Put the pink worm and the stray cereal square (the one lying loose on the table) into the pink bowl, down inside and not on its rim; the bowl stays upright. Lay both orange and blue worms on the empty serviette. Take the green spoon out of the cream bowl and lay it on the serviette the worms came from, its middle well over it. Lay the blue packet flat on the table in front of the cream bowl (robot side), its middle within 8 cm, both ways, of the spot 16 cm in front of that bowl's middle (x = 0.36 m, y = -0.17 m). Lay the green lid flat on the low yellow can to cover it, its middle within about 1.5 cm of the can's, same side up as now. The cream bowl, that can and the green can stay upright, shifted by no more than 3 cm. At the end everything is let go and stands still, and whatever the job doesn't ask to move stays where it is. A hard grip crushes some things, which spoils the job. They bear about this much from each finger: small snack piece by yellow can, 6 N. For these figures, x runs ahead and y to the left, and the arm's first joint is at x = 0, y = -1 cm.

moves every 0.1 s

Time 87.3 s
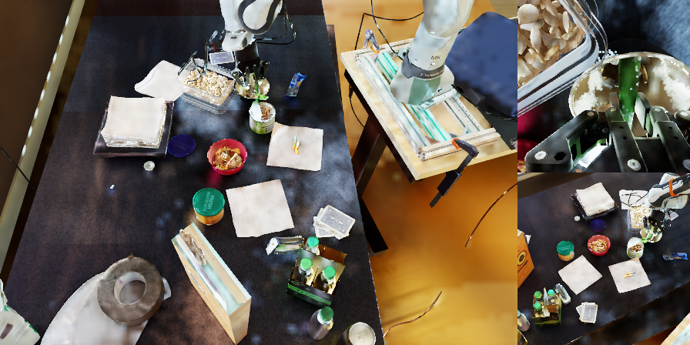C557 R496745486517592466590500544021e574606513

R501499500500500500476
R501499500500500500481
R501499500500500500481
R501488500500500500481
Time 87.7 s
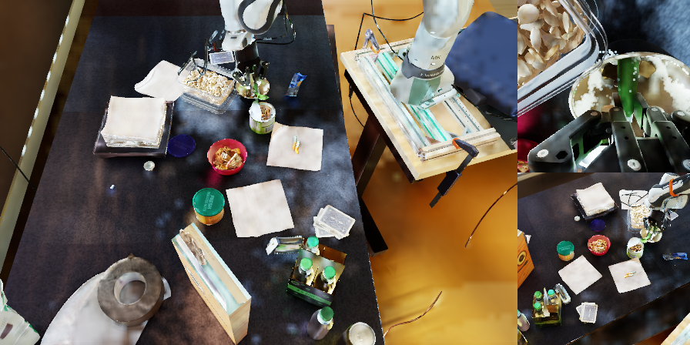C557 R496745486517592466590500544018e574606513

R501477500
R501463498501501500490
R503452495502501500490
R505449486503502500490
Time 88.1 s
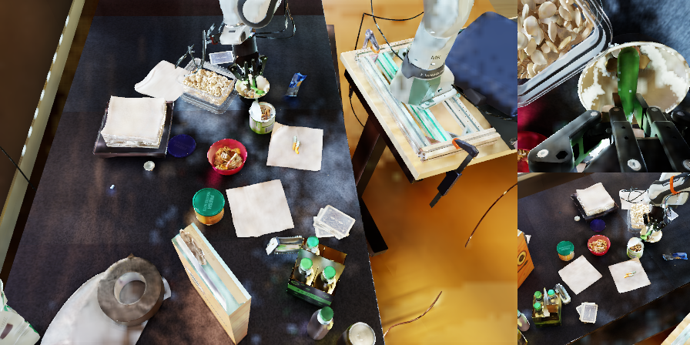C557 R495738486515593468590500544018e577603511

R508450477504502501490
R511459467504502500490
R513466460504502500490
R513475456504503500490
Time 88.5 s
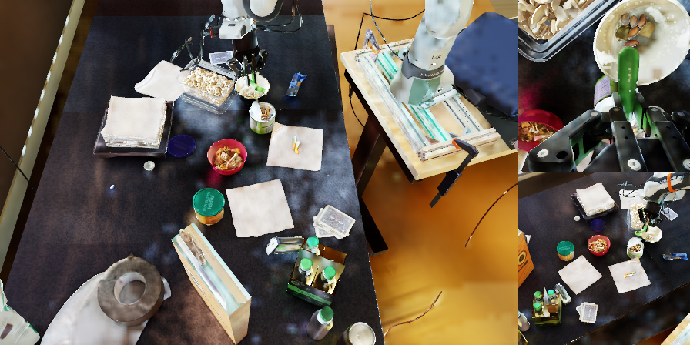C557 R495726477513595472591500542018e583597505

R512481455504503500490
R510487455505503501490
R507491456505503502490
R506495457506503502490
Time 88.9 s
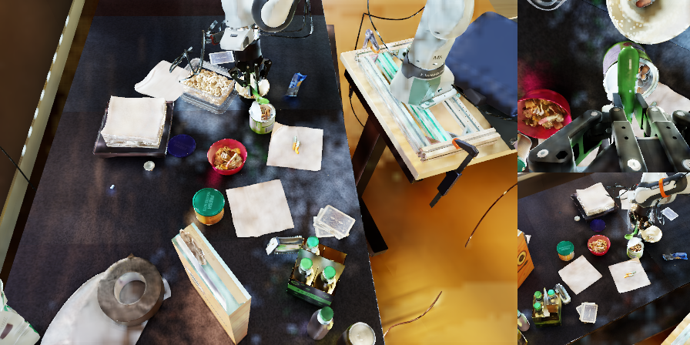C557 R497723463512596477592498539018e585594499

R506497457506503502490
R505499457505503502490
R504500457505503503490
R503502457505503503490
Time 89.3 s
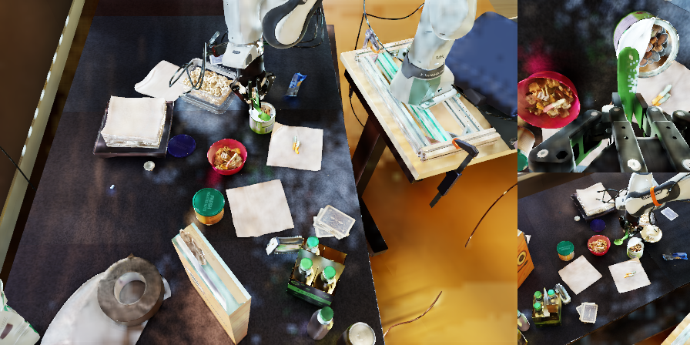C557 R498723451510598481593498537018e585594494

R503504457505503502490
R502507457505503502490
R500510456505504502490
R498512456505504502490
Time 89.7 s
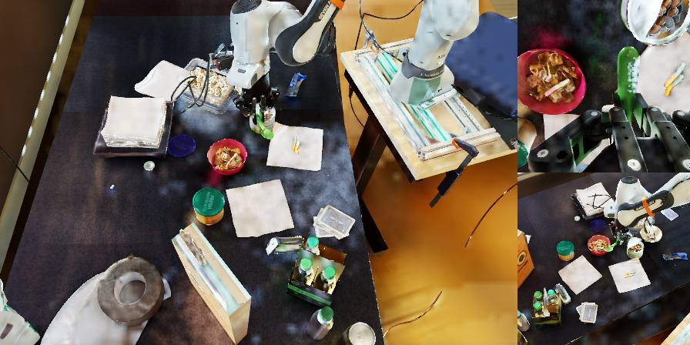C557 R500724436506599488594498534018e585595488

R496513456505504502490
R494515455504503501490
R493516455504503501490
R492517455504503501490
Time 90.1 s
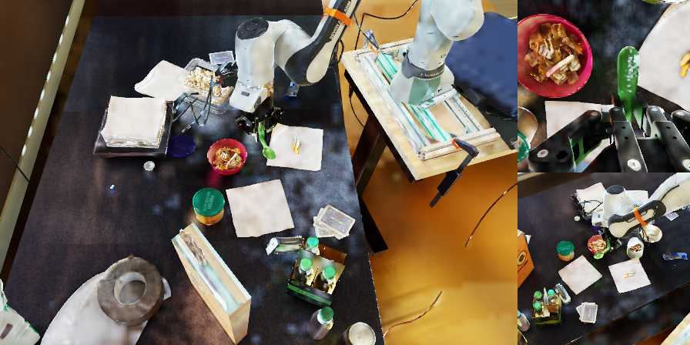C557 R502726424504600492595498532018e582597483

R492518456505504501490
R492520456505504502490
R492521456505504501490
R493522457505503501490
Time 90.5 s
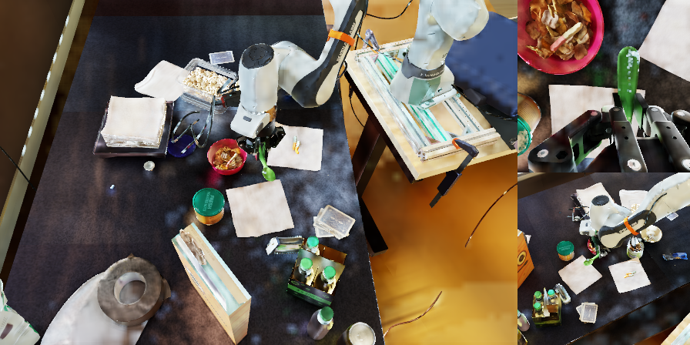C557 R502731409501600497596500528018e578602474

R493523457506503501490
R493525459506504500490
R493527460507504500490
R493529463507504500490
